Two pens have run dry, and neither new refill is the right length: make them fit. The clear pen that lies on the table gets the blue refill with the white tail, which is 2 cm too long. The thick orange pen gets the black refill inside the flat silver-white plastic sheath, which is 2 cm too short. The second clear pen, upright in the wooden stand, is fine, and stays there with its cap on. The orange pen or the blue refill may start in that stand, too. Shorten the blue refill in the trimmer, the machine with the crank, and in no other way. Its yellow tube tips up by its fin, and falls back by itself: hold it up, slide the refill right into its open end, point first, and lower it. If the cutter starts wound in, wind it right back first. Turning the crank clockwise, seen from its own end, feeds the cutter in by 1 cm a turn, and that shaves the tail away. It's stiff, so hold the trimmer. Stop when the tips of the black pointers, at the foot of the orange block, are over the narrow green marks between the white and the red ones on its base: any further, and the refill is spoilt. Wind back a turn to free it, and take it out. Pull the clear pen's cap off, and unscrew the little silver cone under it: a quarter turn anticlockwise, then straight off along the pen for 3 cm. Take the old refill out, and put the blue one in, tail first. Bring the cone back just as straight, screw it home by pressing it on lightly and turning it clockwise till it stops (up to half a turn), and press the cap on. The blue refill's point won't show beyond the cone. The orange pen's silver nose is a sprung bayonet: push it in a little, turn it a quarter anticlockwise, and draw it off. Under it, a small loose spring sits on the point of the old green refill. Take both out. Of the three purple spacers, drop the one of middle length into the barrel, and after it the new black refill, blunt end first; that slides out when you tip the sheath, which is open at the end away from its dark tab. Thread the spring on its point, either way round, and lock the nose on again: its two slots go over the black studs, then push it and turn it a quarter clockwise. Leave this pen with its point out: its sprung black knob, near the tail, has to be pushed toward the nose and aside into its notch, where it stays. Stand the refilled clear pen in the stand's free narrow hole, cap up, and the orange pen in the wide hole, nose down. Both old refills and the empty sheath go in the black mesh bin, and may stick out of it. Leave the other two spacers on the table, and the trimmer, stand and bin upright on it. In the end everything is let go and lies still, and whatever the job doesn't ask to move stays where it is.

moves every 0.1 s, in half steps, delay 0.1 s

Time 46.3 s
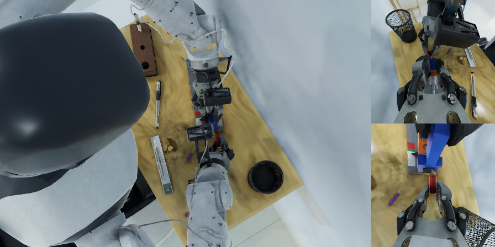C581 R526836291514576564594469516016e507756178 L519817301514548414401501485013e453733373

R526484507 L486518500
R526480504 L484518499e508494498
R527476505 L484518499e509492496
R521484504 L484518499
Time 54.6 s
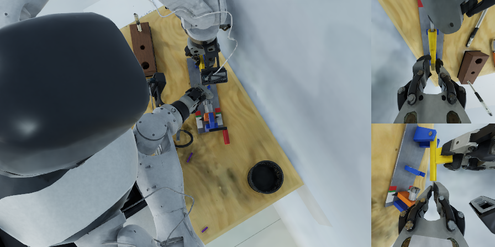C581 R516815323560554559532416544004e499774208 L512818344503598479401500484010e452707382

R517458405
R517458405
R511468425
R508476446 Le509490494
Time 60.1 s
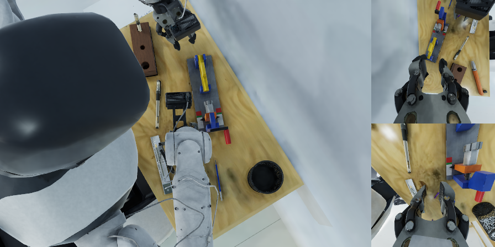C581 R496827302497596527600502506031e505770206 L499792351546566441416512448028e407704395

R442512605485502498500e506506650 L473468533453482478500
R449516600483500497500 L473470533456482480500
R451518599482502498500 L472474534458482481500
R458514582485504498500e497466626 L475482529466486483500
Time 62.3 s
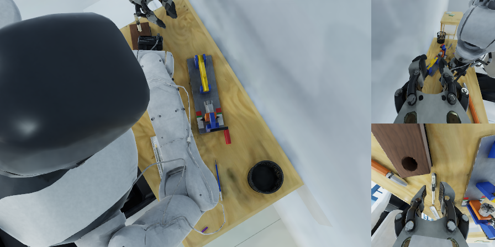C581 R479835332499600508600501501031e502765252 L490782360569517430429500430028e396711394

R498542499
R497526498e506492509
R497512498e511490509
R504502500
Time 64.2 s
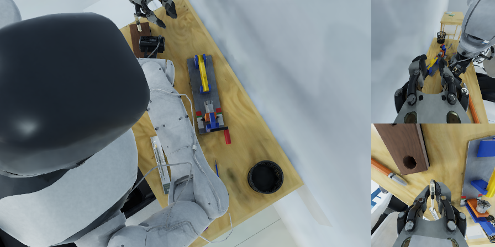C581 R482828330502596526600499497014e510764241 L490782360569517430429500430028e396711394

R528452459553502495490
R525454456552504497490
R523456455550504496490
R520456456550504496490 L480510460498498499500
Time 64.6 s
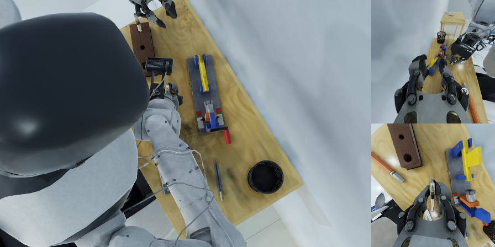C581 R489817324507578562600496494014e516764213 L490782360569517430429500430028e395711394

R517458454552506497490 L459520418495496497500
R512462454550506496490 L443526394492498497500
R510466454550504496490 L446528394492498497500
R507468455550504496490 L462536394492500497500
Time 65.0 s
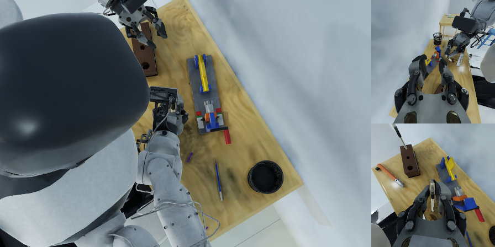C581 R492807317512546588599496489014e513760190 L482786343572513432431502427028e394714393

R506472452547506496490 L473544392492500497500
R504474455547504496490 L495554398490502496500e545574492
R505476458547504496490 L512564404489502495500e555590483
R506484464537504497490 L533570420492500495500
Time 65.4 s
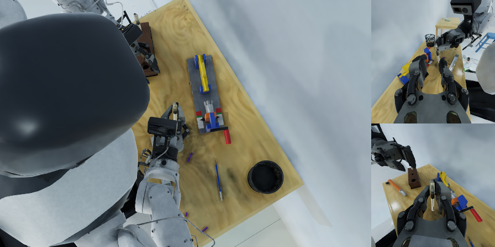C581 R494798309516509598599497484014e507757180 L481797323572506431431501428028e402726391

R504490472527504498490 L538572427493502496500
R504492482520502498490 L538560443494502494500
R500496488512502500490 L531550453495500497500
R500498496 L522534472
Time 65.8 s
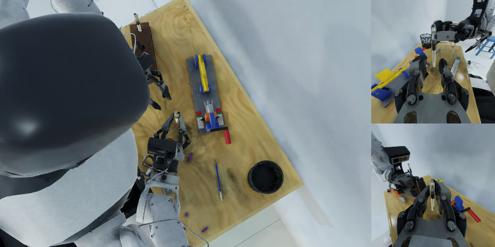C581 R495795305518493598598499482014e504758178 L488810310572501430430500428028e413741385

L513520482498500499500
L508510495
L504504500
L503500502
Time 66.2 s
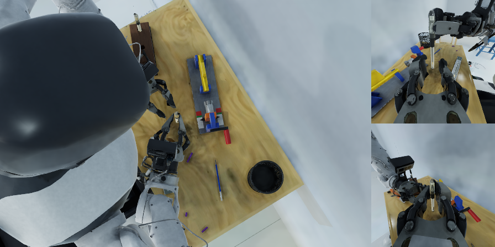C581 R495795304519493598598499481014e504758178 L490813308571500430430500429028e416745382

hold
hold
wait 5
L518498483
L533498466
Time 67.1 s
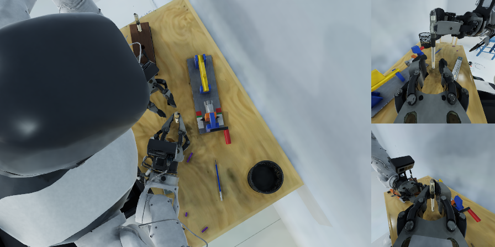C581 R495795304519493598598499481014e504758178 L491813307572500430430500428028e417745381

L531496470
L521498482
L510500495
hold
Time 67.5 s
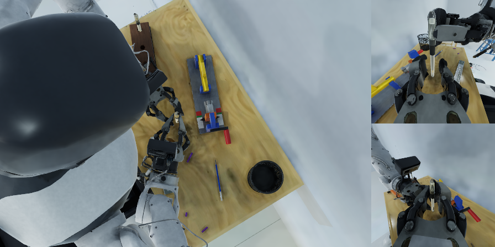C581 R495795304519493598598499481014e504758178 L496812302571500430430499429028e420747380

hold
hold
L502500504503500499472
L501500503503500499472
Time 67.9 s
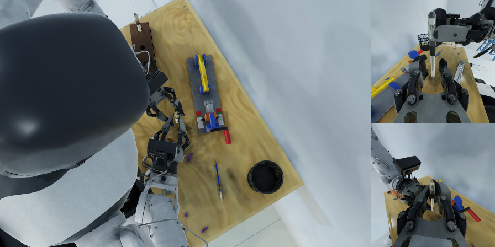C581 R495795304519493598598499481014e504758178 L496812302572500430430500428016e420747380

L499500502500500500485
L499500502500500500490
L499500502500500500490
L499500502500500500490
R500486500
R500472500
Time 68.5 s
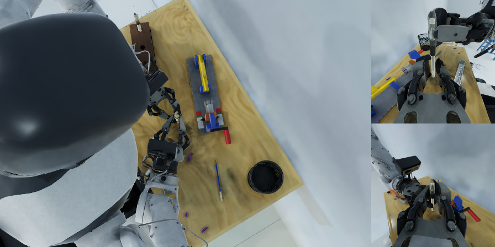C581 R495795304519493598598499481014e504757177 L496812302571500430430500429011e420747380

R500436500
R501410498
R513454480483498501490
R526514462465496504490
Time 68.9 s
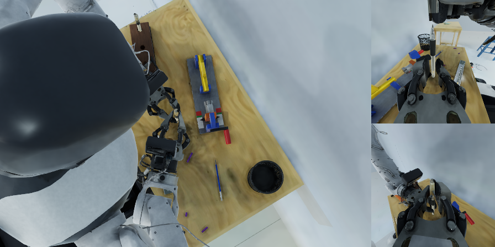C581 R495784303518499598598499482014e507750173 L496812302572500430430500428011e420747380

R533556450455496505490
R537572448450496504490
R538578446450496504490
R538576446450498504490
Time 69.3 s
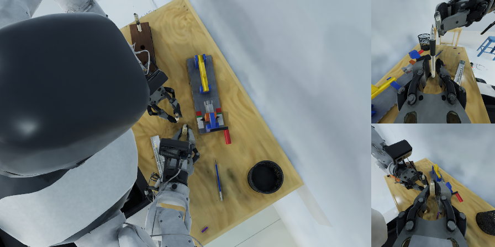C581 R502800292514535592599498485014e511739167 L496812302572500430430500428011e420747380

R534572446450498504490
R530566448450496504490
R523558448450496504490
R517550449452496505490
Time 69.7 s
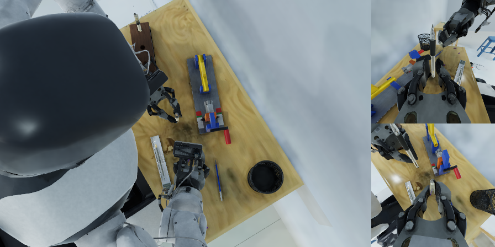C581 R507817279510569571599498488014e514734166 L496812302572500430430500428011e420747380

R509542451452496505490
R506538452450496504490
R500534455452496505490
R501534453452496505490
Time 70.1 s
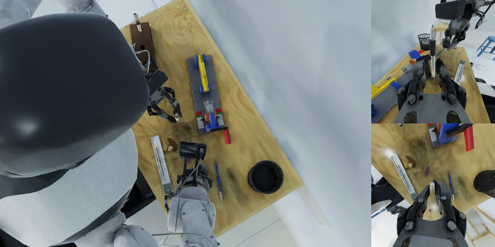C581 R507826266504592540600499492014e516737170 L496812302572500430430500428011e420747380

R501534453452496505490
R500536455455496505490
R500546474472498504490
R501556491487500502490
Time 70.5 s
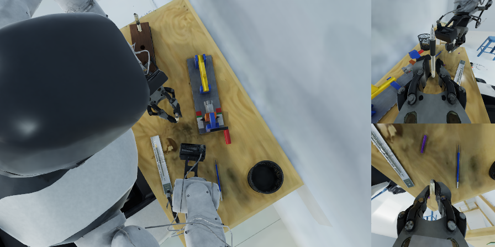C581 R506835257500599510600501494014e519744178 L496812302572500430430500428011e420747380

R501546494493500500490
R499530497
R502514501
R500504500
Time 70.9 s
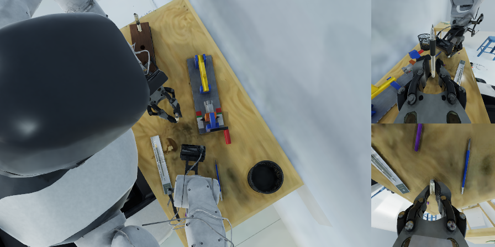C581 R506841256500600507600501494014e519747181 L496812302572500430430500428011e420747380

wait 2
R500502500500498500519
R500502500500498500519
R502502501500500500515
hold
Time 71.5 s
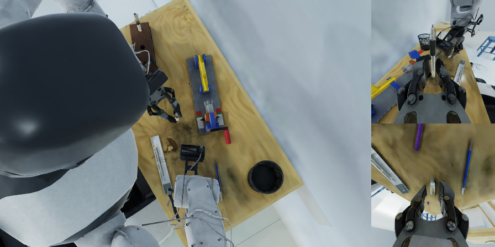C581 R506841256499600507600501494031e519747181 L496812302572500430430500428011e420747380

hold
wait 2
R500456507
R498410515
R495392542
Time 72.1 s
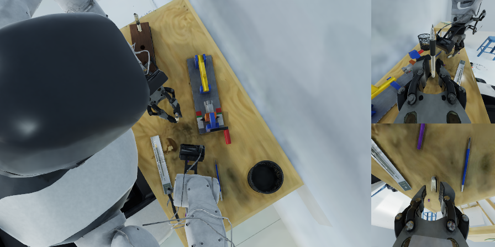C581 R505833257499600506600502494032e520746182 L496812302572500430430500428011e420747380

R492396554
R490398562501498498500
R490398565e558480574
R487400570503500499500e584436597
